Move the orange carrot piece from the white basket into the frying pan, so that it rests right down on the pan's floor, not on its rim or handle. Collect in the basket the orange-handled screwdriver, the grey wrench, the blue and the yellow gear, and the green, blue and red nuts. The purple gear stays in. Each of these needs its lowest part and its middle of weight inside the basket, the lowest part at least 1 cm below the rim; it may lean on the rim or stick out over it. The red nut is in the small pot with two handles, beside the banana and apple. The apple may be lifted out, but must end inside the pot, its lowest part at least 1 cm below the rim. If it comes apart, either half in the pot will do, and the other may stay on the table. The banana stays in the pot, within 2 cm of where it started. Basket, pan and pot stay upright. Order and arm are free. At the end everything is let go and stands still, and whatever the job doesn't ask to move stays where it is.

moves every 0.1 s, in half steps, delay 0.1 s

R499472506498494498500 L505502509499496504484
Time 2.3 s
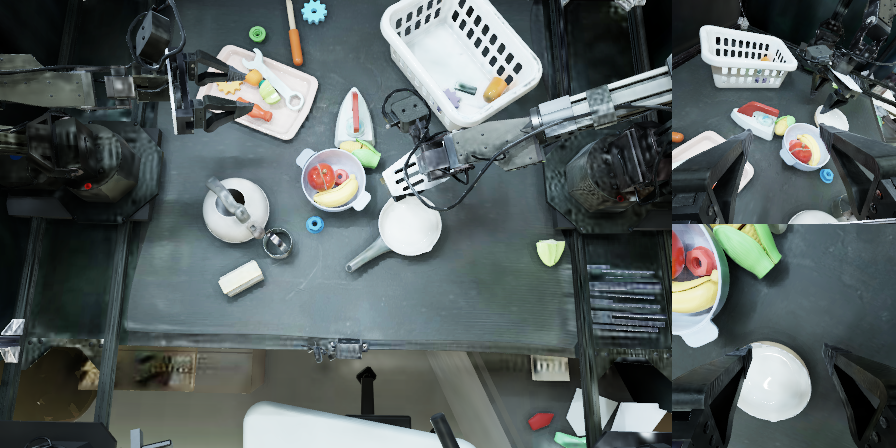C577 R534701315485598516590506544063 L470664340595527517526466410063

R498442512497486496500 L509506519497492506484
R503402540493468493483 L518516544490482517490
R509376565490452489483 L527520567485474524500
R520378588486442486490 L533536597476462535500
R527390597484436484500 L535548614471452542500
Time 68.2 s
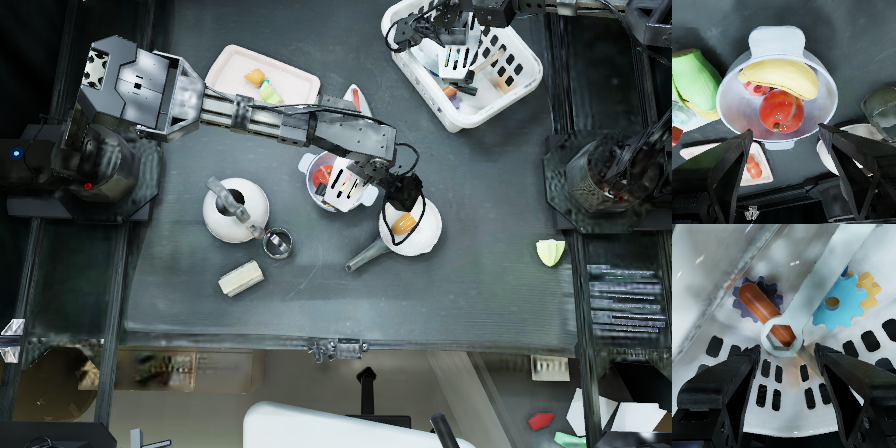C577 R564701368528596495524499597048 L499701319473596511456498410062

L487538512493506505500
L485544508494504503500
L484544502
L486538498
L490524499
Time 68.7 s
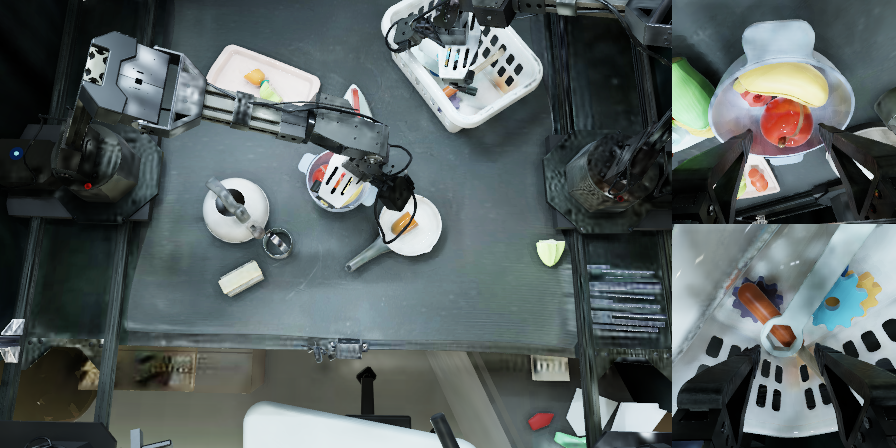C577 R564701368528596495524499597048 L497708321473596508452494412062

L496514499
L496508501
L496508501
L496508501
L498506498
L498506498
L498506498
L498506498
L498506498
L498506498
L498506498
L498504500
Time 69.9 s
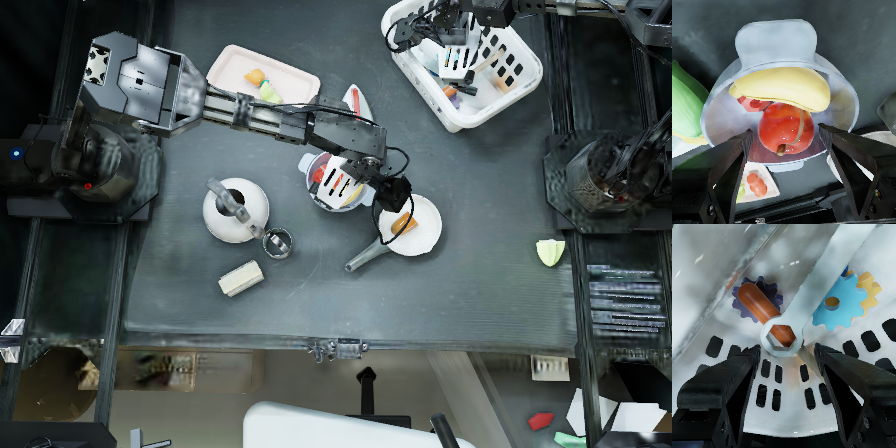C577 R565701368528596495524499597048 L497710321473596508452494412062

hold
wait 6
L500508498
L499514496
L499510496
L497504496
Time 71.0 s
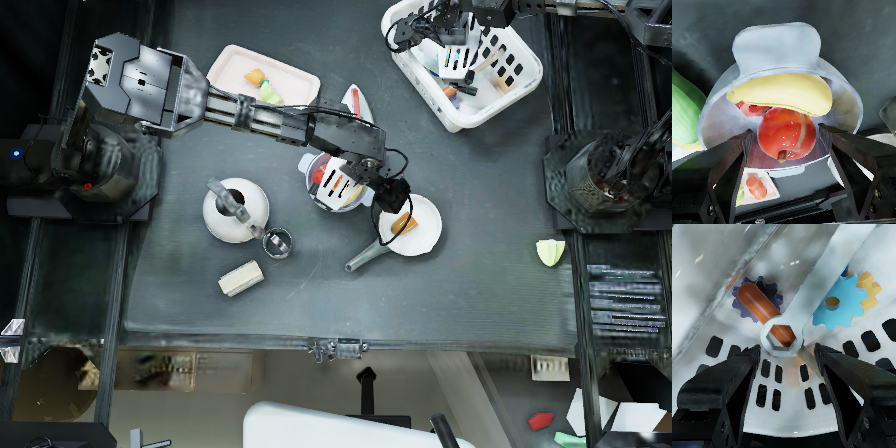C577 R565701368528596495524499597048 L496712321472596508452493412062

hold
hold
L499500496500500502484
L499500496500500502484
L502500498500500500491
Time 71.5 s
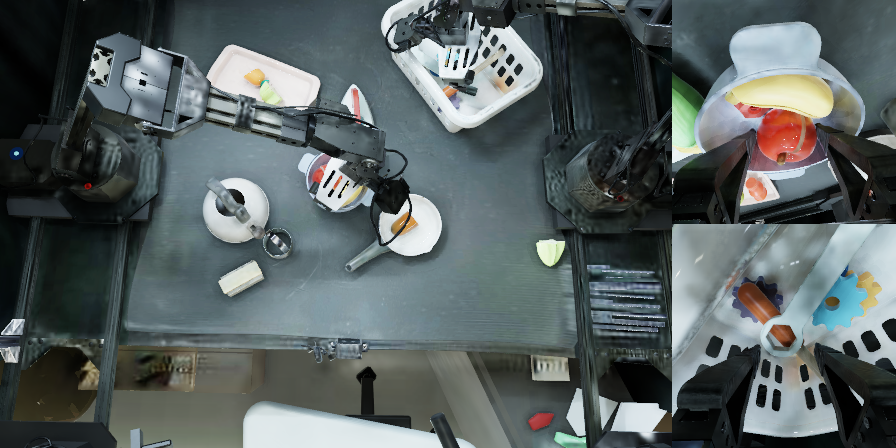C577 R565701368528596495524499597048 L496712321472596508452493412055

L504500497500500498493
L504498497500500500493
L502498498500500500493
L509478495499500496490
L517458494499500494490
L521442493499500492490
L521432491499502492504
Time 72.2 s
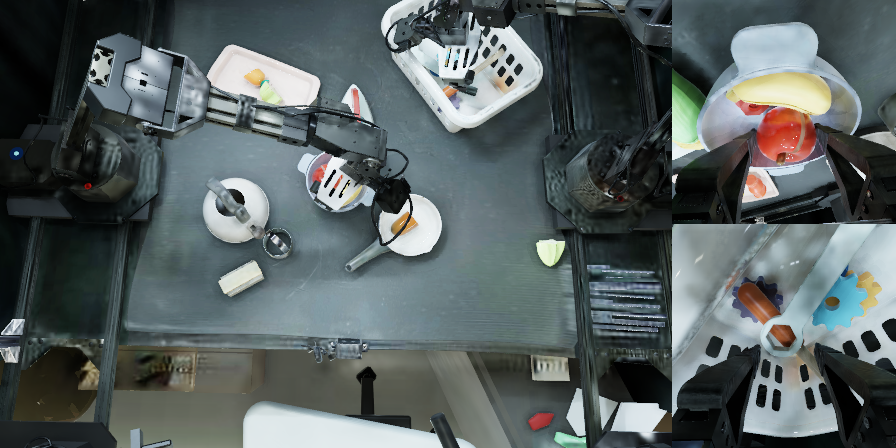C577 R565701368528596495524499597048 L496710321471595508453493412054

L520412483499502492500
L519394477499502492490
L507384432499504490490
L492382392498504488504
L479404354496506488500
